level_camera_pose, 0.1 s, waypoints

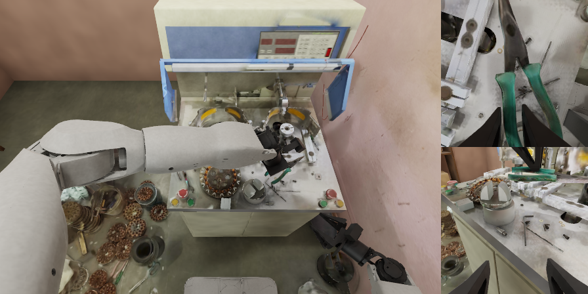R 324 738 169, -69 19 70, 71 -2 70, 53. L 202 694 350, 38 92 12, 34 -2 -94, 19. Base. Head 0 58. Camera 831, 0 85 53, 100 0 0
R581685292431519570571498570053 L551674337538592512534498406019 B500500500 E500500

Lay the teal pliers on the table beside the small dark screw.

R581685293431518570571497570053 L555676336540591509531495405000
